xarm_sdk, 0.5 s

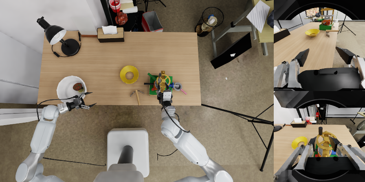R 629 -278 273, 89 4 -45, 4 -100 -1, 44. L 555 211 118, 35 -86 -37, -92 -38 0, 89. Camera 474 -110 1127, 13 0 -99, -2 -100 0
right.set_servo_cartesian([628.8, -277.5, 273.0, -179.1, -63.5, 1.6])
right.set_gripper_position(370)
left.set_servo_cartesian([555.4, 211.0, 118.3, 179.5, -68.4, -67.2])
left.set_gripper_position(748)

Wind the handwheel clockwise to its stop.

right.set_servo_cartesian([582.3, -296.7, 271.2, -179.2, -63.6, 1.8])
right.set_gripper_position(380)
left.set_servo_cartesian([555.4, 211.1, 118.1, 179.5, -68.3, -67.3])
left.set_gripper_position(752)
